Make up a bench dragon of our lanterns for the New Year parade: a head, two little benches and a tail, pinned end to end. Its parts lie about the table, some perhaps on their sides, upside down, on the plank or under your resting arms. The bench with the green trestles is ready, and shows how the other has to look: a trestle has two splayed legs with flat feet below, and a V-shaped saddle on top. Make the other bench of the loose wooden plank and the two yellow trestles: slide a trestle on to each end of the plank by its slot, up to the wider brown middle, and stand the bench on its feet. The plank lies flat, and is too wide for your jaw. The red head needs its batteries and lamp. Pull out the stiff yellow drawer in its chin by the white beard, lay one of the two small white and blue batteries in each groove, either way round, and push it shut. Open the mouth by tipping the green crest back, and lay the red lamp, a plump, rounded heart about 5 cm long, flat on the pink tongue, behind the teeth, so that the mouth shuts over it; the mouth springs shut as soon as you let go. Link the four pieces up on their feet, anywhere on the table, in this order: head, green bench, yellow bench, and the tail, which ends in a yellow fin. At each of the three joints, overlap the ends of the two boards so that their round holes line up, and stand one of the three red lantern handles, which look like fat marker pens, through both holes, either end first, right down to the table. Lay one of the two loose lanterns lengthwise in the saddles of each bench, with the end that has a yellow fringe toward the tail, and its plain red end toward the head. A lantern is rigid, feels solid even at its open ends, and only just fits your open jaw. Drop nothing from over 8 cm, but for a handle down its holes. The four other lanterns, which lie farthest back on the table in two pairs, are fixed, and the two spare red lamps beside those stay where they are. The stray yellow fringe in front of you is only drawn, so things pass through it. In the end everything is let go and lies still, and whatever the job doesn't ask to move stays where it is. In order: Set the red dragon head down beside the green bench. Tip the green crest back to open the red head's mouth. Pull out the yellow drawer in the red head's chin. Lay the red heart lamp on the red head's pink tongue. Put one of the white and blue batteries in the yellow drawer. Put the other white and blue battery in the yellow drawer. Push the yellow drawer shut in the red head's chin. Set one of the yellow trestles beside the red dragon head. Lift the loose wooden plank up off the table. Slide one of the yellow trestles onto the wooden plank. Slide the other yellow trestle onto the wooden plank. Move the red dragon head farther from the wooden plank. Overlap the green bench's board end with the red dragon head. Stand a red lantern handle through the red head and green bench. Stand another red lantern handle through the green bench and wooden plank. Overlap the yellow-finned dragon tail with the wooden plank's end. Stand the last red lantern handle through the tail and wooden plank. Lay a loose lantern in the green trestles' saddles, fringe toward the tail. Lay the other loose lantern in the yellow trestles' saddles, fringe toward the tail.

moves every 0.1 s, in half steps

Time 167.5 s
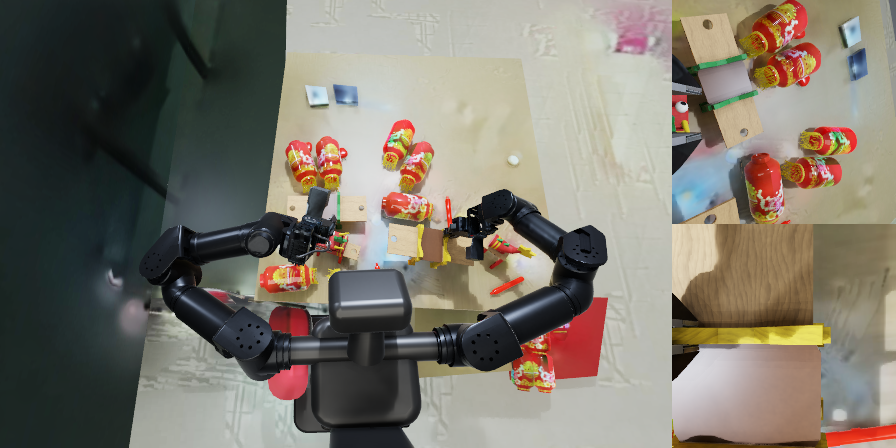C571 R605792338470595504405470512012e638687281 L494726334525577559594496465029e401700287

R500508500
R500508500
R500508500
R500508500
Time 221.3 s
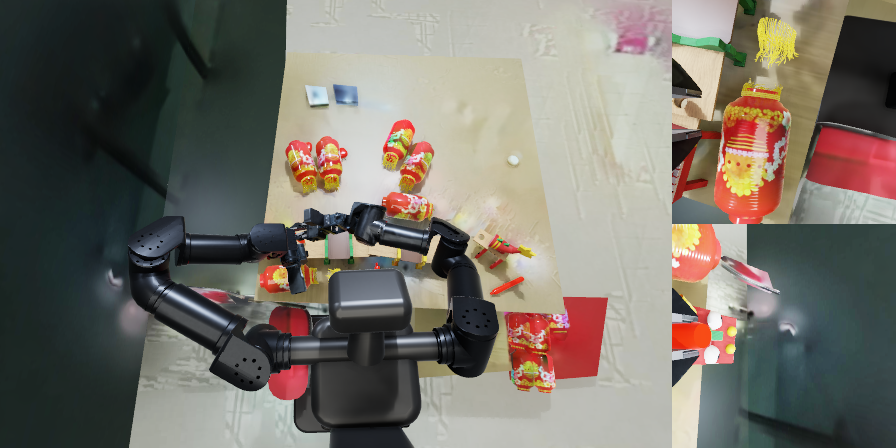C571 R460779337413549498497500600019e582730303 L467774309500600500402500478024e398673285

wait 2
R498502498
R496504499500500498490
R496506499
R498506498
R498506500
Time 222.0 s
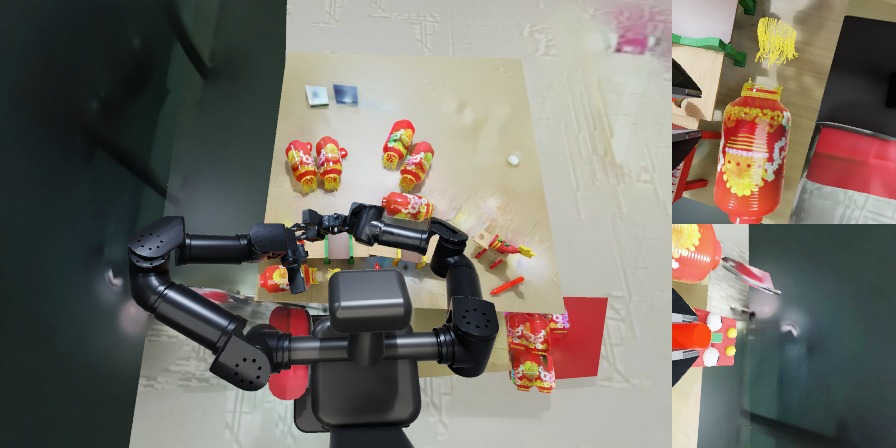C571 R459779337413550498497500600019e581730303 L467774309500600500402500478024e398673285

R498506500
R496506499
R498504498
R500506498
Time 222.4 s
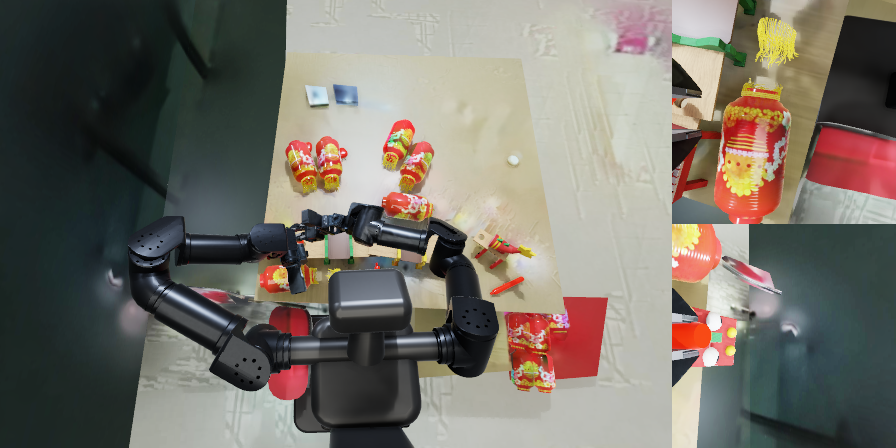C571 R458780337413550498497500600019e581730303 L467774309500600500402500478024e398673285

R500508500
R500510498
R500508498
R500508498
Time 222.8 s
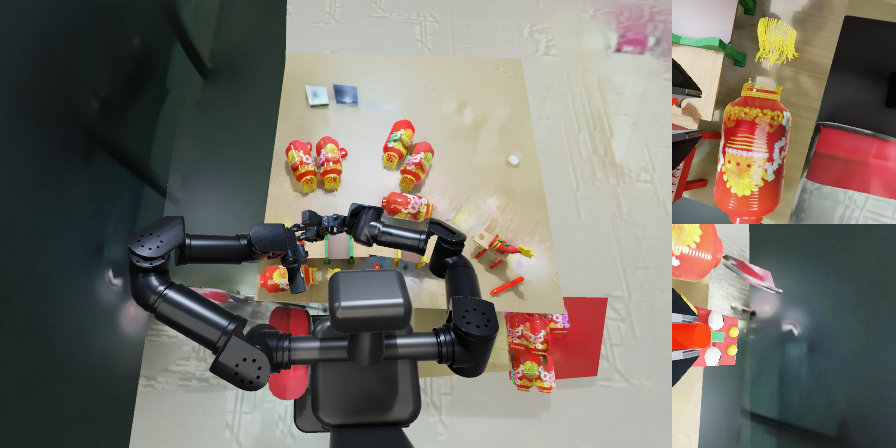C571 R458781337413550498498500600019e581730303 L467774309500600500402500478024e398673285

R502508498
R499508496
R499508496e499496504
R499508494e499494504
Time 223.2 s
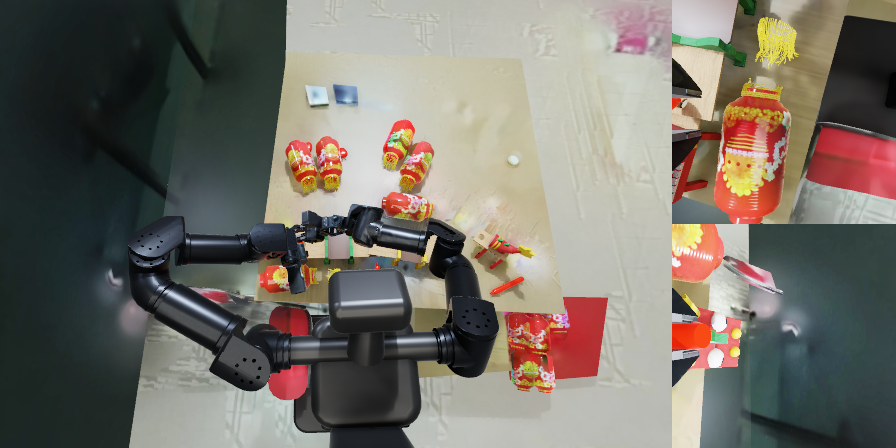C571 R458782336413550498498500600019e580730303 L467774309500600500402500478024e398673285

R500504500
R499502504
R497502505
R497502505
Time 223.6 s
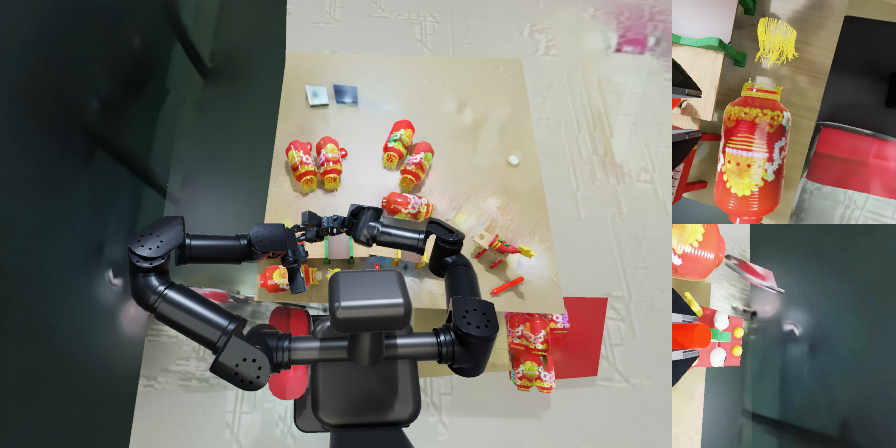C571 R458783337413550498498500600019e580730303 L467774309500600500402500478024e398673285

R498502500
R501502496
R501502494500500502490
R502502498499500504490
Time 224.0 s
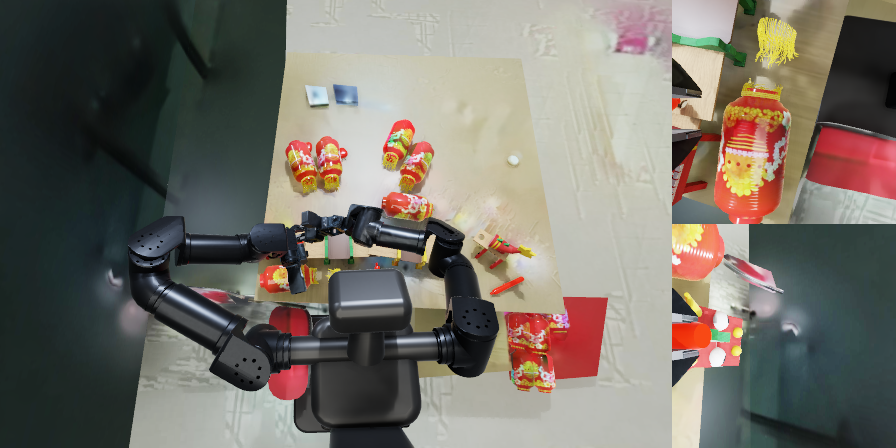C571 R458783336413549498498500600019e580730303 L467774309500600500402500478024e398673285

R504504499
R507506503
R505506503500500502490
R504504501
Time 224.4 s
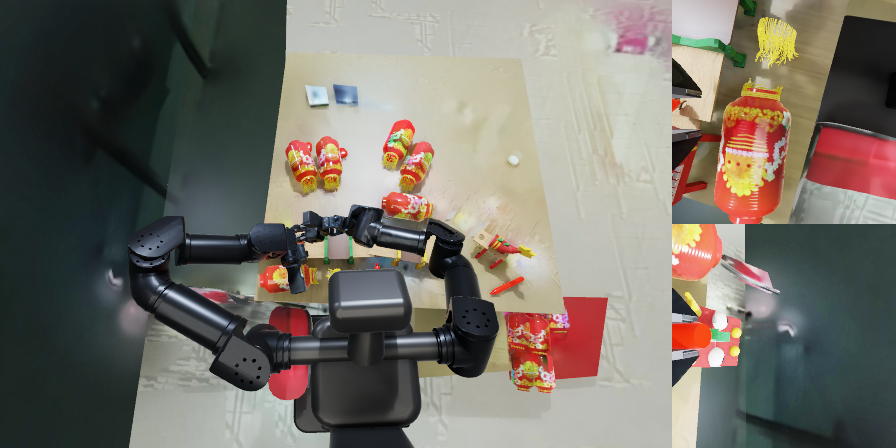C571 R458783337412548498497500600019e580731303 L467774309500600500402500478024e398673285

R502504498
R501504496
R499504494
R499504494
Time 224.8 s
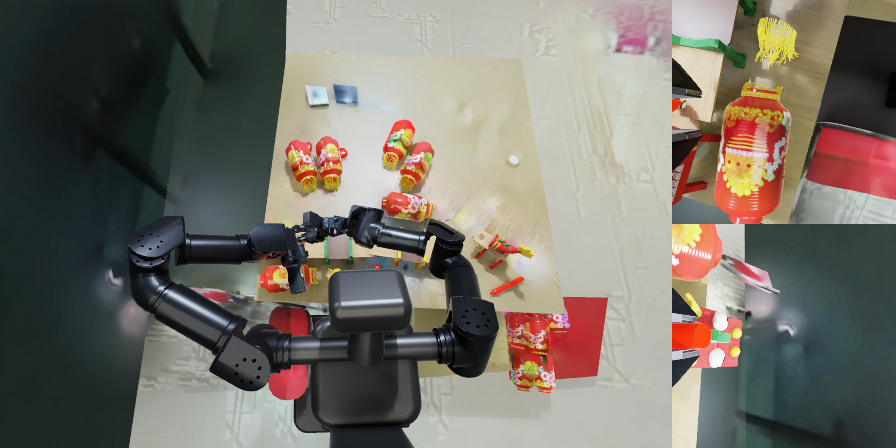C571 R458783336412547498498500600019e580731302 L467774309500600500402500478024e398673285

R499504492
R499502492
R499502492
R499504492
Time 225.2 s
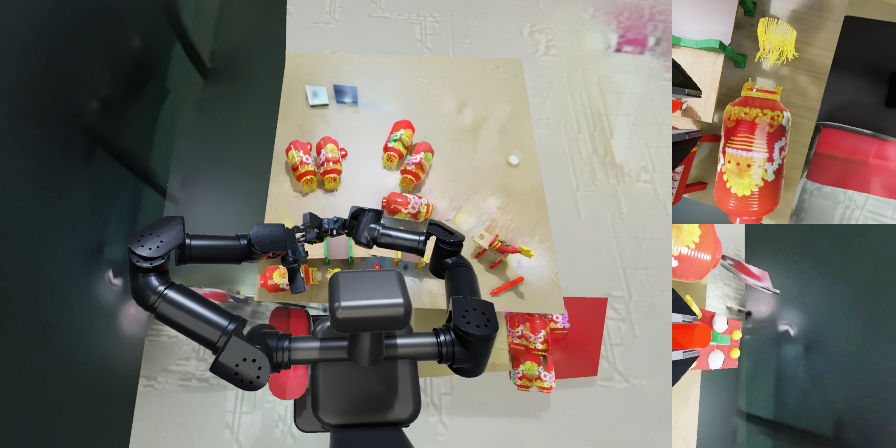C571 R458783336412548498498500600019e580731302 L467774309500600500402500478024e398673285

R499504494
R501506496
R501508496
R503508495
R501510494
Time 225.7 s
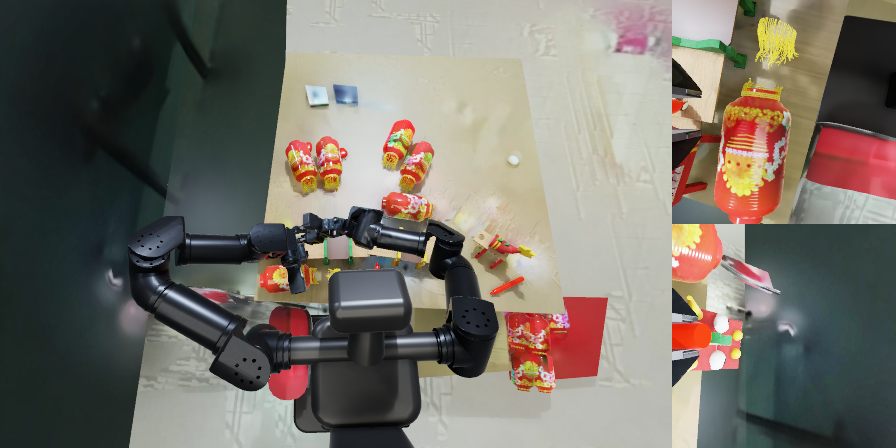C571 R458784335412548498498500600019e580731302 L467774309500600500402500478024e398673285

R501510492
R501508494
R500506498
R498506500
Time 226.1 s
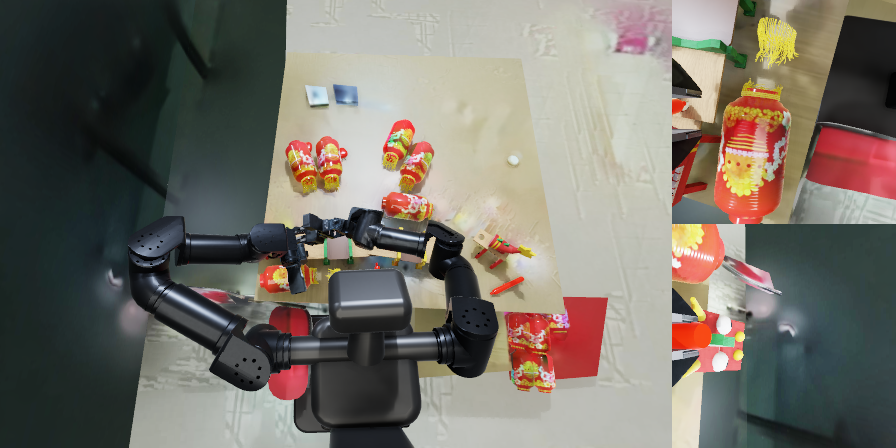C571 R458785335412548498498500600019e580732302 L467774309500600500402500478024e398673285

R496506501
R498504498
R499504496
R501504494499498504490
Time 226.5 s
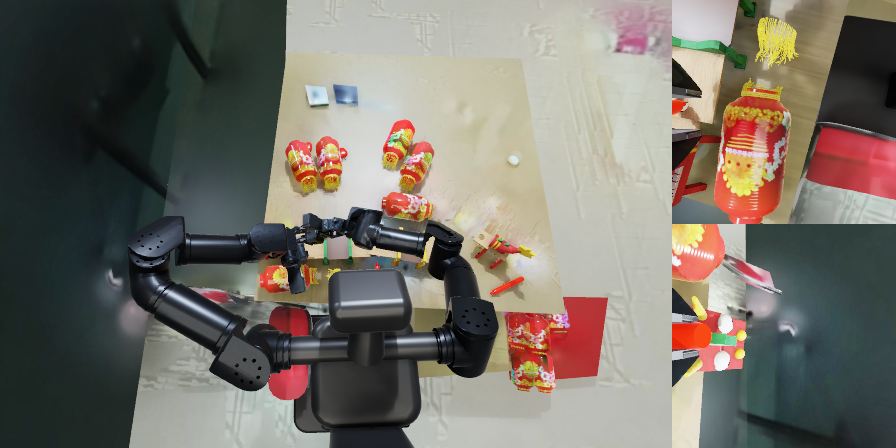C571 R458785336412548498498500600019e580732302 L467774309500600500402500478024e398673285

R501504492
R503506493
R504504497500500502490
R504504499501500504490
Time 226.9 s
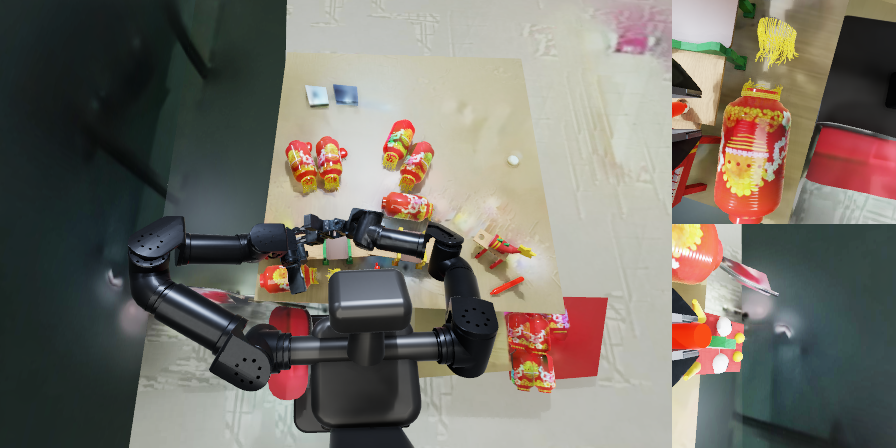C571 R457785335411545497497500600019e580733301 L467774309500600500402500478024e398673285

R506504501
R509506503499500504490
R507504503
R509506503499502504490
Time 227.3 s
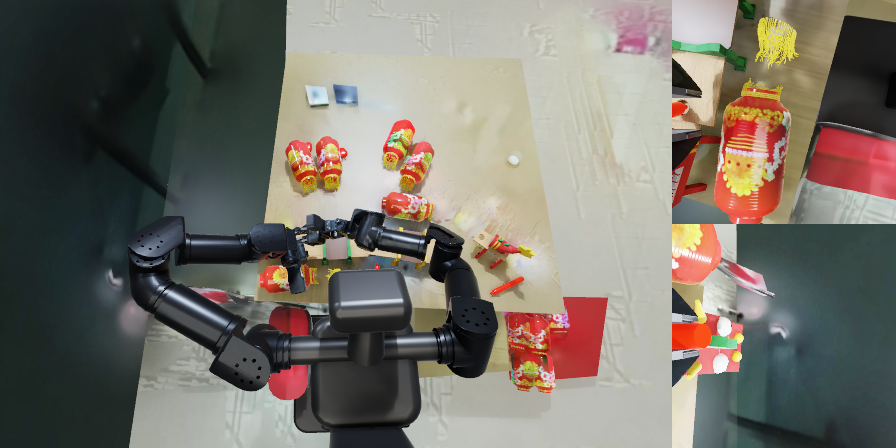C571 R458785335410543497497500600019e581733300 L467774309500600500402500478024e398673285

R508504501
R510506500499500504490e508500499
R508504501
R510506500500500502490
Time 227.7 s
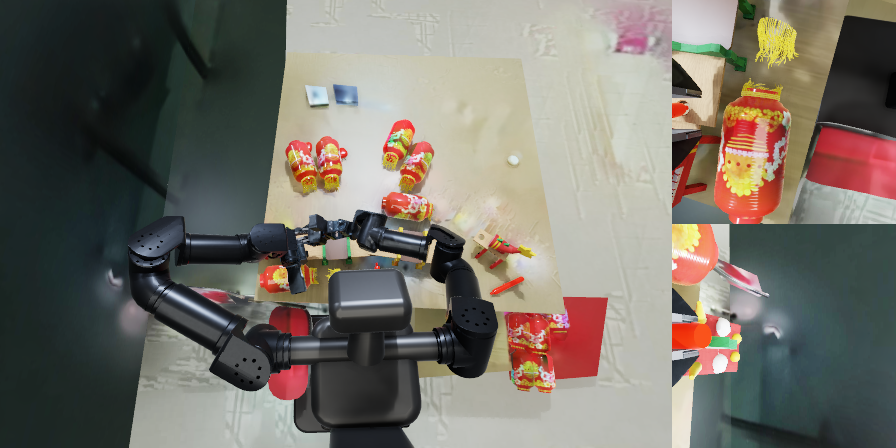C571 R459785335408540497497500600019e582734300 L467774309500600500402500478024e398673285

R510506500501500504490
R510506498
R510508498499500504490
R510508498
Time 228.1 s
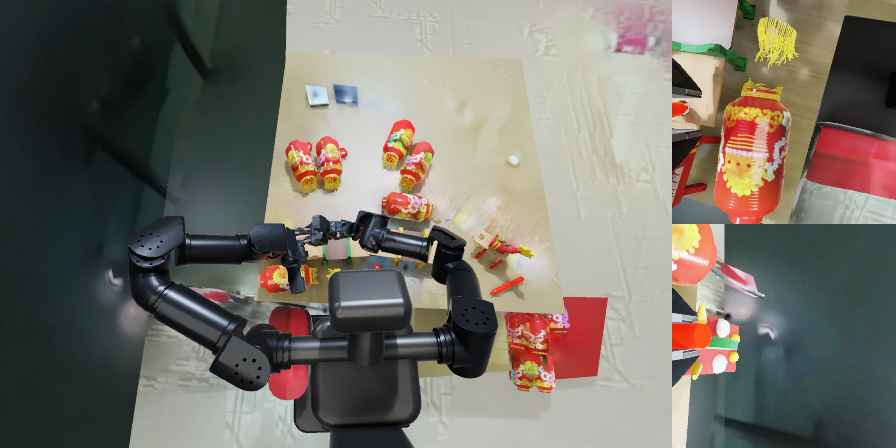C571 R460785335407536497497500600019e583734299 L467774309500600500402500478024e398673285

R510508500498502502490
R510508500501502504490
R510510500
R511510502498500502490
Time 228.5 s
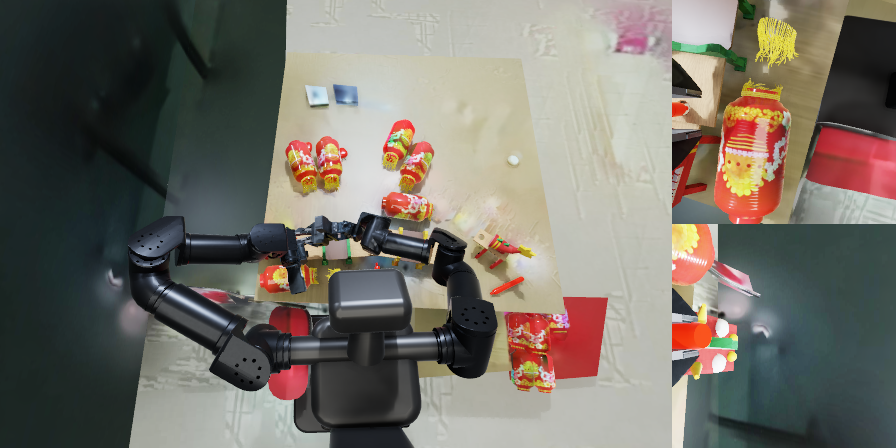C571 R461785334406533497497500600019e583735298 L467774309500600500402500478024e398673285

R511510502499500504490
R511512502
R511512502
R509512503
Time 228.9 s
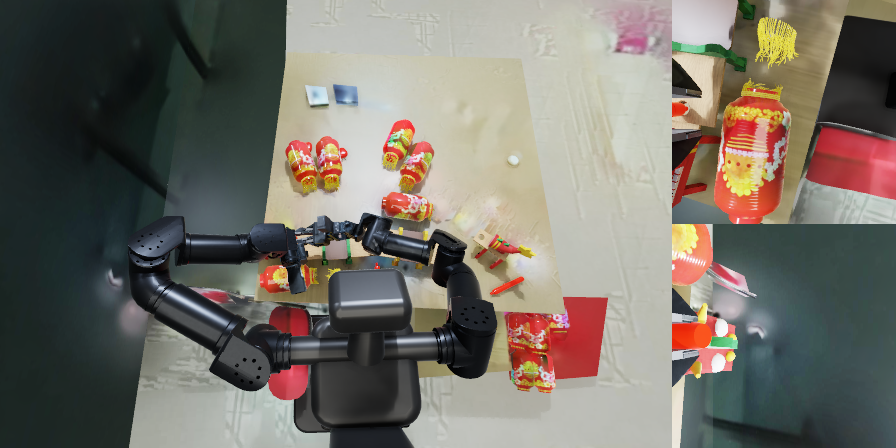C571 R461785335405531497497500600019e583736297 L467774309500600500402500478024e398673285

R509510503
R508510501
R508510501
R509510503
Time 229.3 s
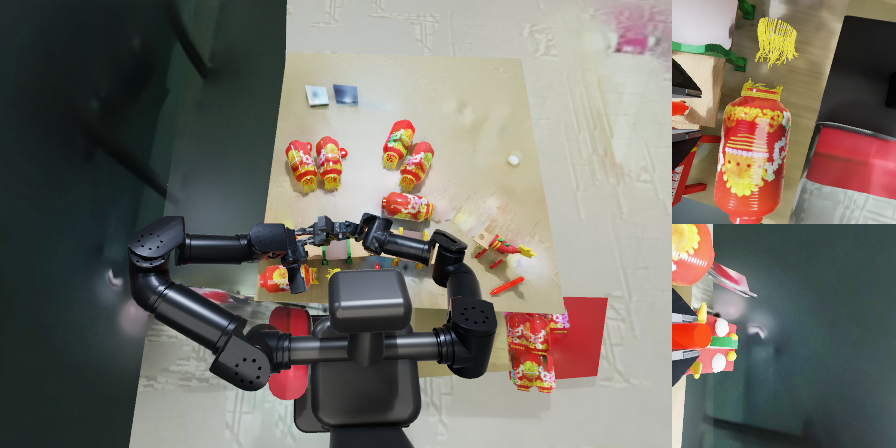C571 R462785335405531497497500600019e583736297 L467774309500600500402500478024e398673285

R506508501
R504506501
R502506502
R502504502
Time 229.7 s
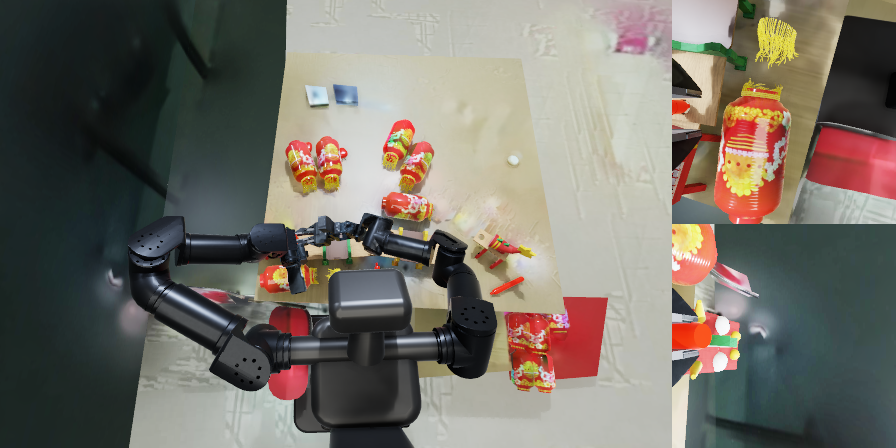C571 R462786335405532497497500600019e584736297 L467774309500600500402500478024e398673285

hold
hold
hold
R502500500499500504490
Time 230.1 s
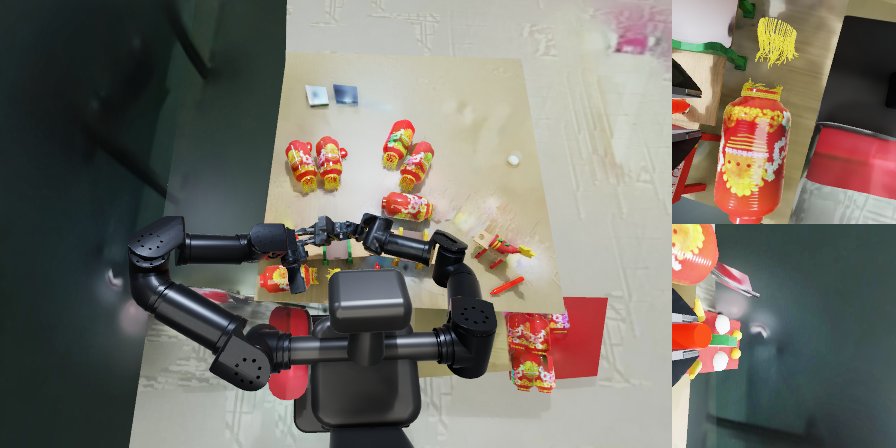C571 R463786335405532497497500600019e584736297 L467774309500600500402500478024e398673285

R504498497499500508490
hold
R500494500501500506490
R500492502501498508490
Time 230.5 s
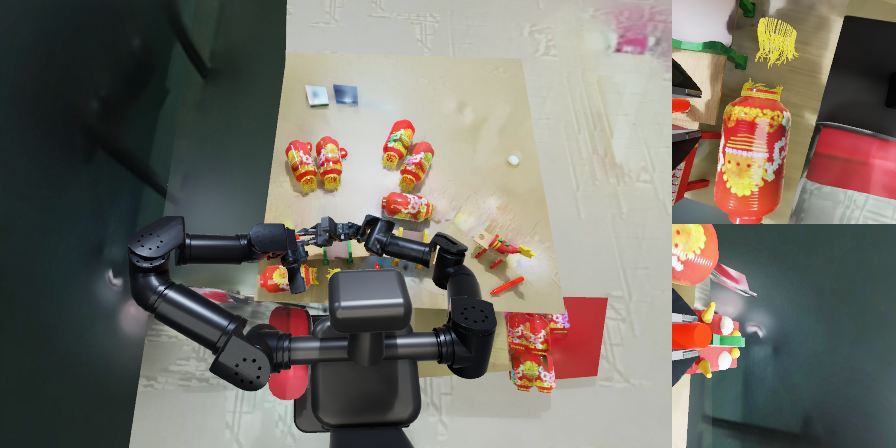C571 R464787335404529498498500600019e584737296 L467774309500600500402500478024e398673285

R500492502499500508490
R498494500499500506490
R497492496501500506490
R498492498
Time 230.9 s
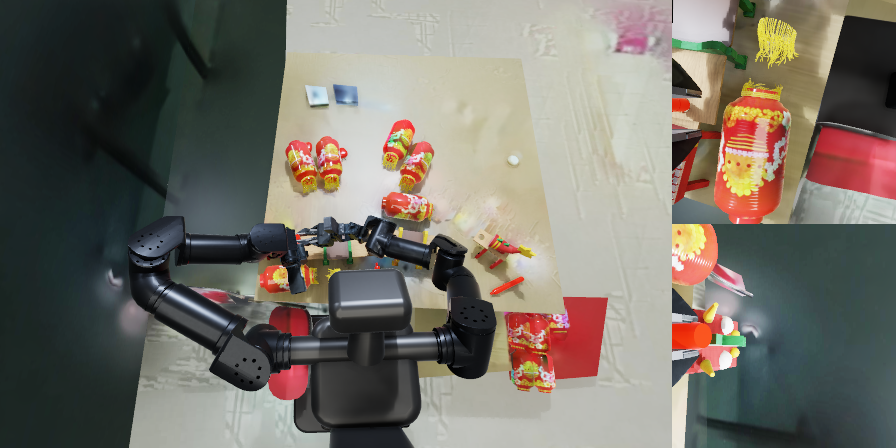C571 R465788335404527498498500600019e584738295 L467774309500600500402500478024e398673285

R496492499
R494490499
R494490499
R494490499
R496492499
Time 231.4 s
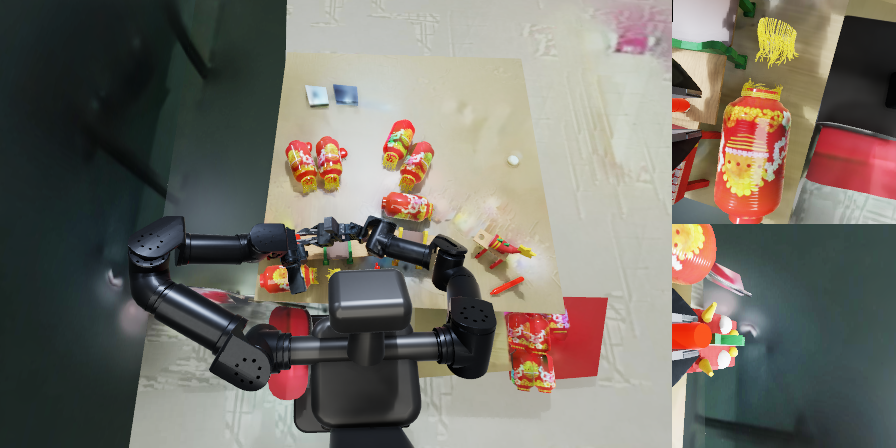C571 R465787335403526498498500600019e584738294 L467774309500600500402500478024e398673285

R496494499
R498496498
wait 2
R500508500
R500516500
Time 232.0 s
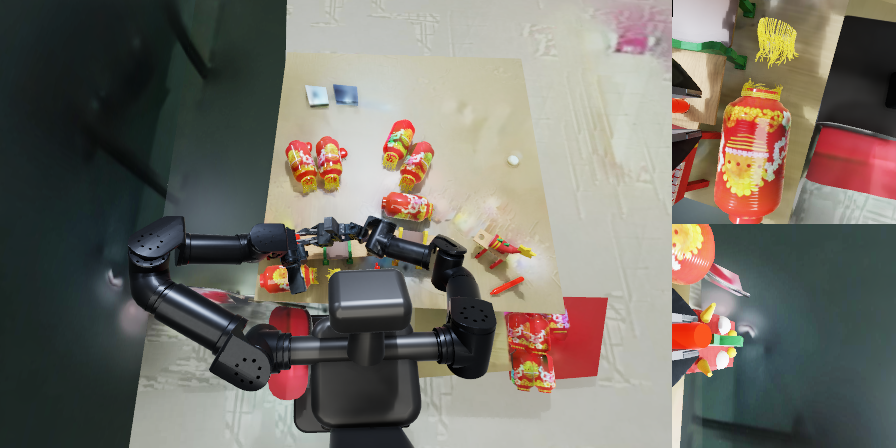C571 R464787335403525498497500600019e583739294 L467774309500600500402500478024e398673285

R498520498
R500518498
R500518498
R500518498
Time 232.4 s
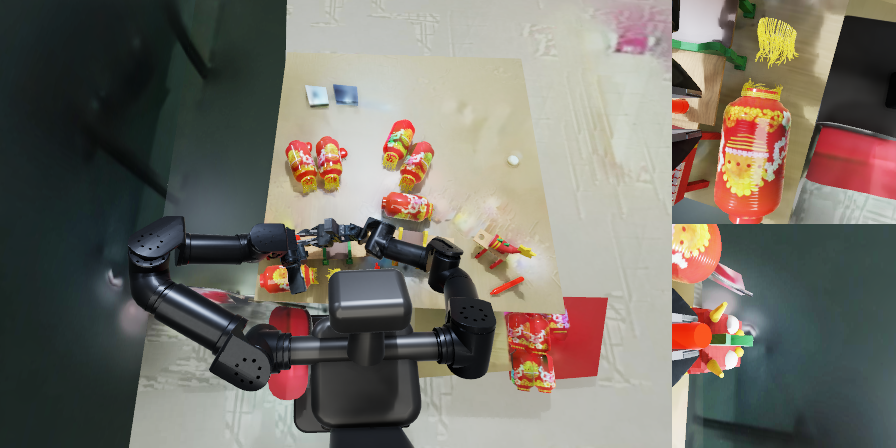C571 R464791335403525498498500600019e581740293 L467774309500600500402500478024e398673285

R500516498
R500516498
R500514498
R500514498
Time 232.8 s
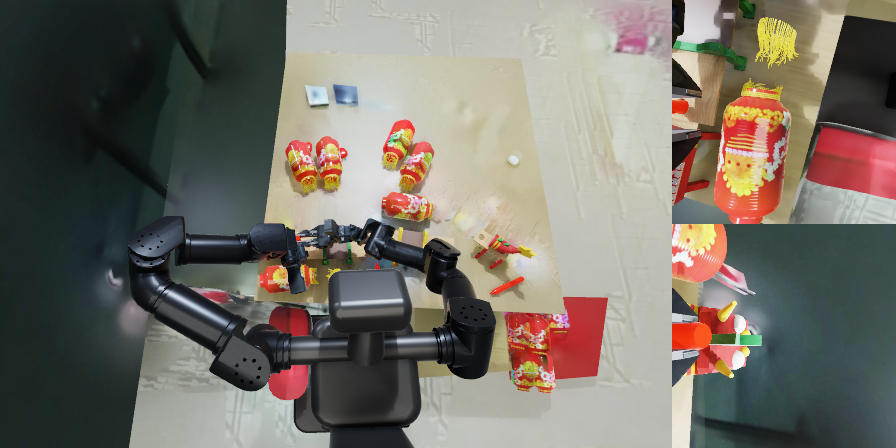C571 R464793335403525498498500600019e579741293 L467774309500600500402500478024e398673285

R502510498
R502508498
R504510497
R504510497
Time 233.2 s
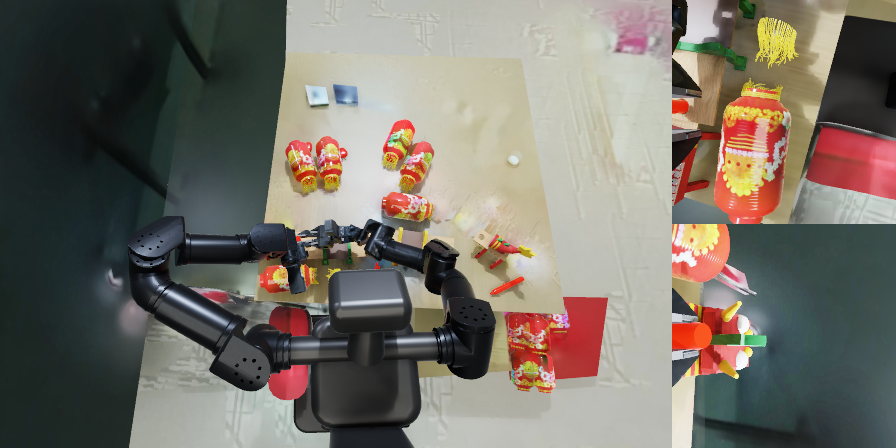C571 R464794335403525498498500600019e578741292 L467774309500600500402500478024e398673285

R504510499
R504510499
R504508497
R506506497
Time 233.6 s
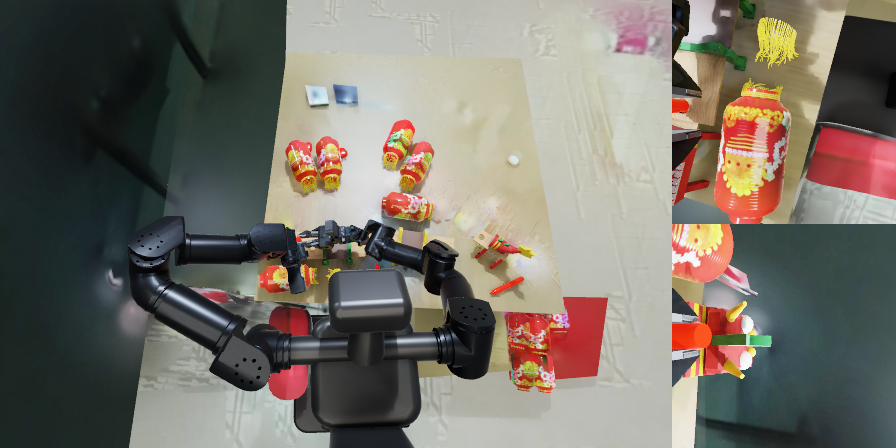C571 R465795335403525498498500600019e578741292 L467774309500600500402500478024e398673285

R508504499
R508504501
R510506500
R508506501
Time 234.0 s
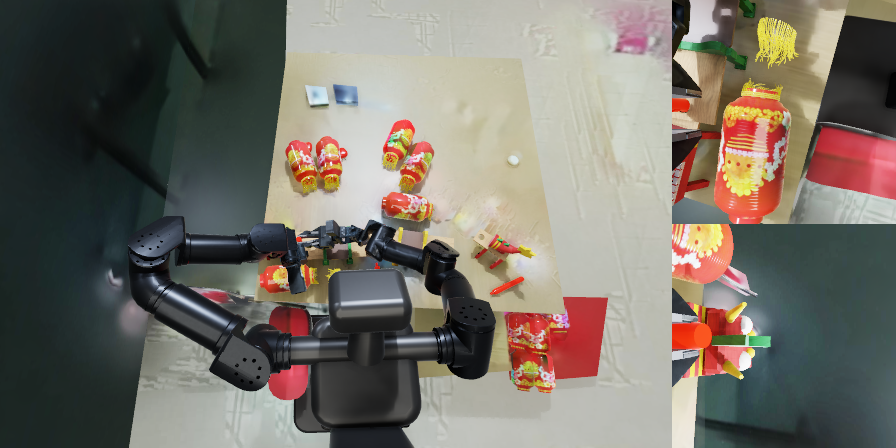C571 R465795335403524497497500600019e579741292 L467774309500600500402500478024e398673285

R510506500
R510506500
R512506502
R512506500
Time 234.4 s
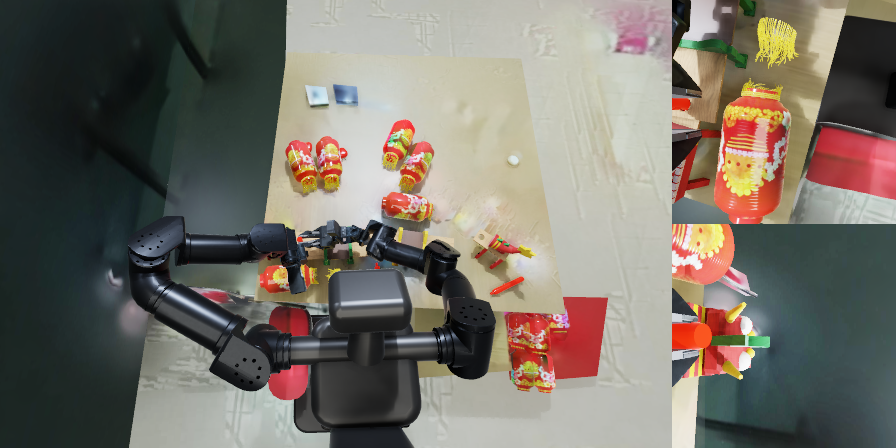C571 R466795335403524497497500600019e579741292 L467774309500600500402500478024e398673285

R510506500
R508506501
R506506501
R506508501
R504506501
R504506501
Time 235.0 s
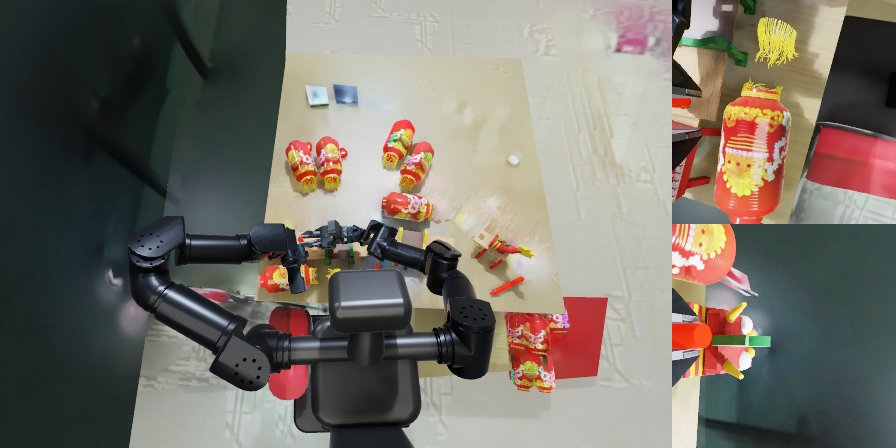C571 R467795335403524497497500600019e580741292 L467774309500600500402500478024e398673285

R502504502
R502504500
hold
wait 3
R500500500500500500516
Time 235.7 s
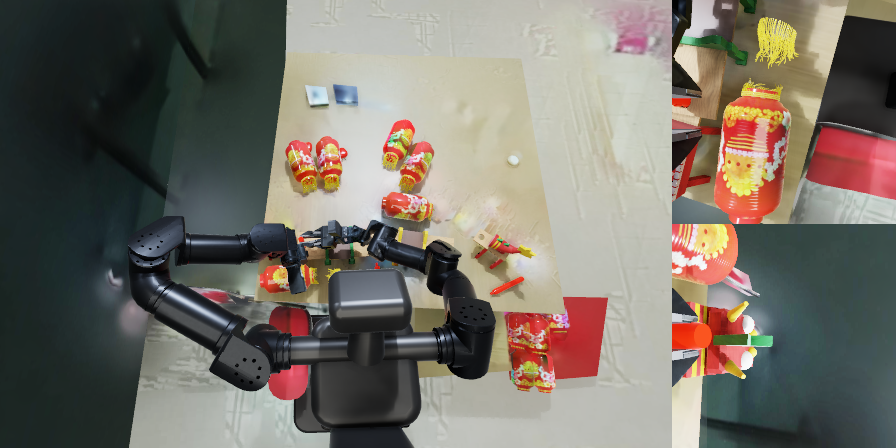C571 R467795335403525498497500600020e580741292 L467774309500600500402500478024e398673285

R500500500498500500516
R500500500500500502513
R496496499
R496494499
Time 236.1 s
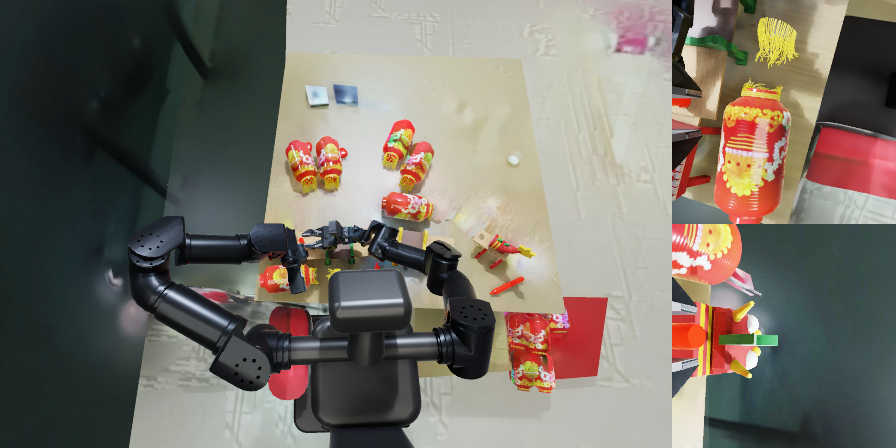C571 R468796335403525498498500600033e580741292 L467774309500600500402500478024e398673285

R496494501
R498496500
R511494502
R523492502
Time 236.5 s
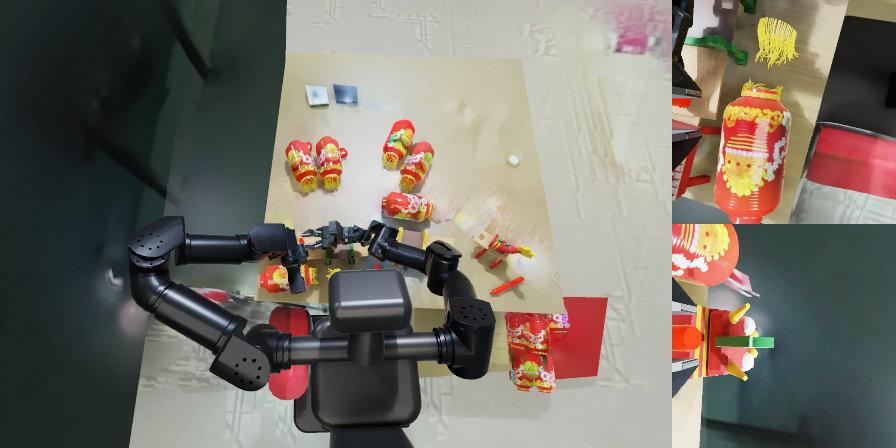C571 R468795335403524497497500600033e581741292 L467774309500600500402500478024e398673285

R531492503
R529494503
R527492504
R525488504
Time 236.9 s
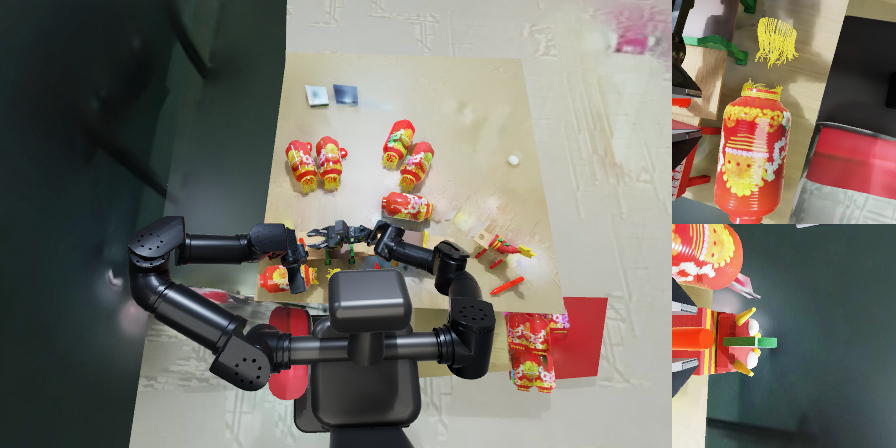C571 R474794335403524497497500600033e587740291 L467774309500600500402500478024e398673285

R525486504
R523488504
R521490505
R513494506
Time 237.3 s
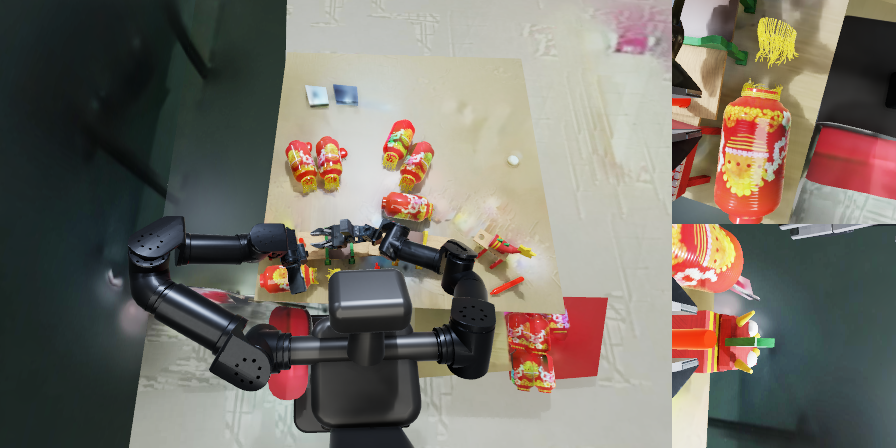C571 R477792335403524497497500600033e591739292 L467774309500600500402500478024e398673285

R507464505
R505430503
R503444506
R503480508
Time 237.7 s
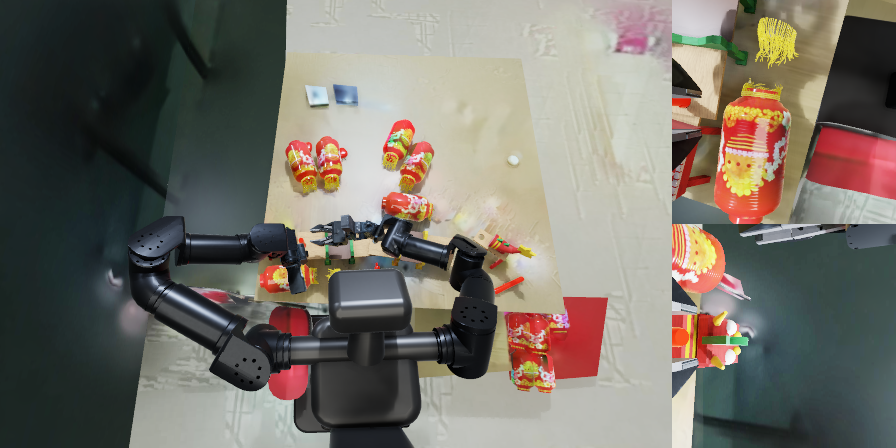C571 R478782335403524497497500600033e596736293 L467774309500600500402500478024e398673285

R503502504
R502502502
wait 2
R504502497502498498500e502498502
R504504485507490495500e503494506
R505506467519478491500e502488512
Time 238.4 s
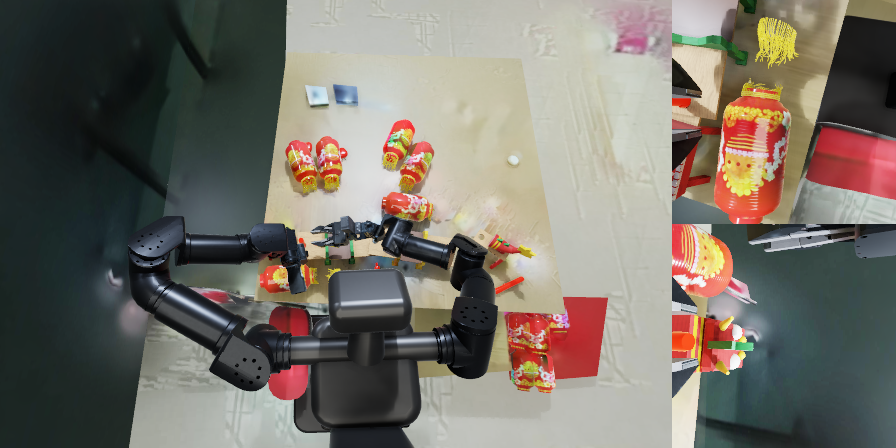C571 R478784333404527493492496600033e597735294 L467774309500600500402500478024e398673285

R509512454528468487500e503482518
R517520445534458484500e503476522
R530530436537450480500e504472526
R546540436541446475500e508468525
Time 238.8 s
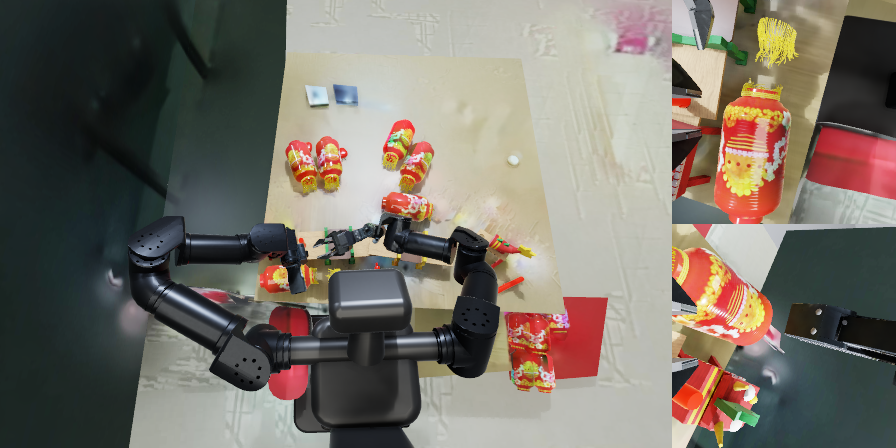C571 R482789322412541475464477591033e598731297 L467774309500600500402500478024e398673285

R565550439542442473500e510464527
R585560446544438469500e510462527
R605566459543438463500e510460525
R620564475540438461500e510460525
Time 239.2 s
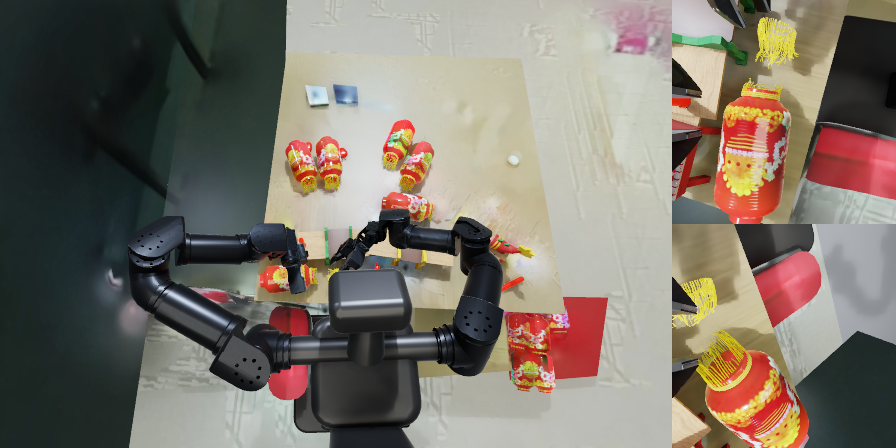C571 R500802310441569459423467555033e600724302 L467774309500600500402500478024e398673285

R630560491538440461500e510460523
R633552507534446462500e511460518
R628540518531452463500e511464517
R616528526527458467500e508468513
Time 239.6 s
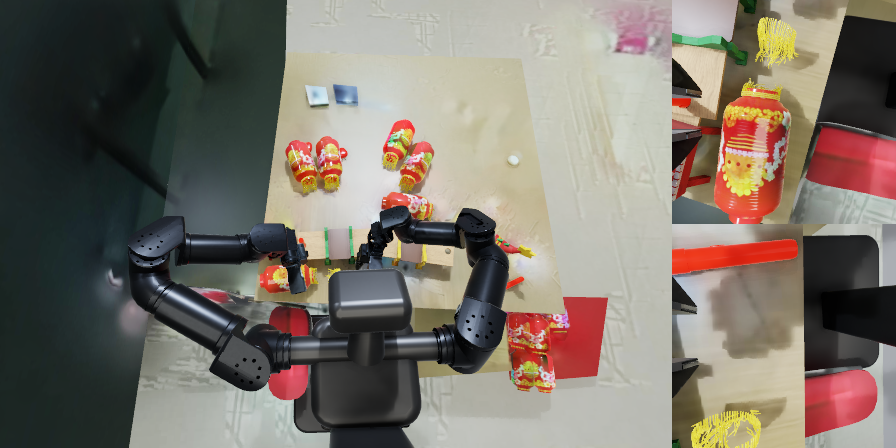C571 R530815310485592465401486508033e602716306 L467774309500600500402500478024e398673285

R597518527522466472500e508474511
R575510525517476479500e505480507
R543504515510484488500e503488506
R517500507503494493500e498494502
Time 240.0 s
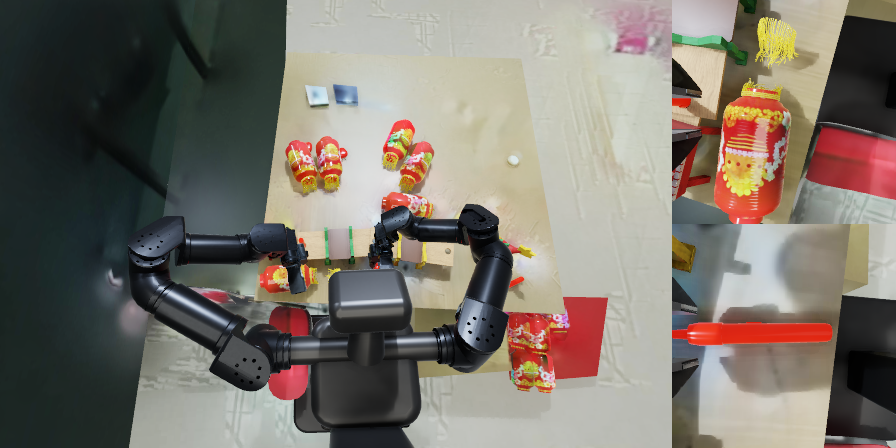C571 R543817314501597474400499492033e603712307 L467774309500600500402500478024e398673285

hold
hold
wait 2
R499512496500498500507
R501524492500500500507
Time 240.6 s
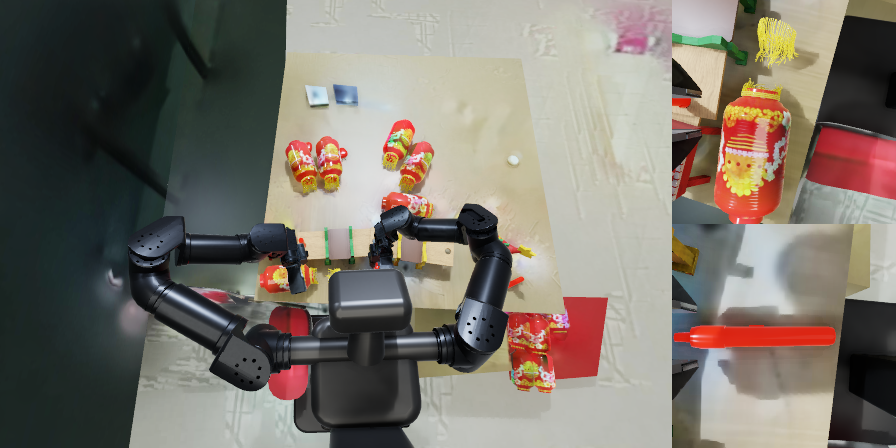C571 R543818315502597474400500492037e602713307 L467774309500600500402500478024e398673285

R500530488500500500505
R500530486
R498520490
R500520490
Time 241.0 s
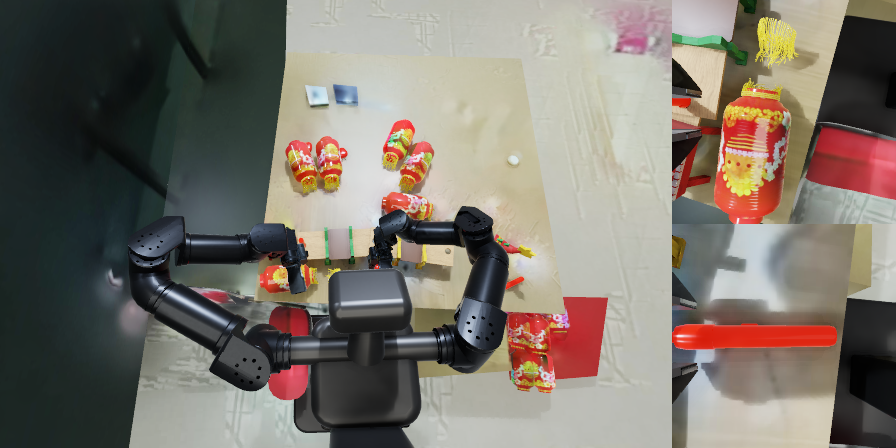C571 R543823313502597475400500491040e601715307 L467774309500600500402500478024e398673285

R500526490
R500532488
R500522490
R501516492
